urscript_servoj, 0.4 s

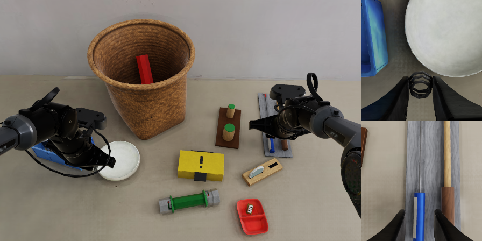R joints 8 122 -78 -7 28 13, 480 -273 62, 42 -2 -91, -6 -100 0, 26. L joints -15 107 -69 0 48 5, 363 204 70, 15 -4 -99, -28 -96 -1, 22. Camera -15 -27 723, 63 1 -78, 2 -100 0
servoj([0.1321, 2.1210, -1.3573, -0.1153, 0.4835, 0.2209]) # right
rq_move(189) # right
servoj([-0.2558, 1.8753, -1.1968, 0.0053, 0.8313, 0.0838]) # left
rq_move(198) # left

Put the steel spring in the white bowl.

servoj([-0.3519, 2.0174, -1.3037, -0.0101, 0.6889, 0.0978]) # left
rq_move(224) # left
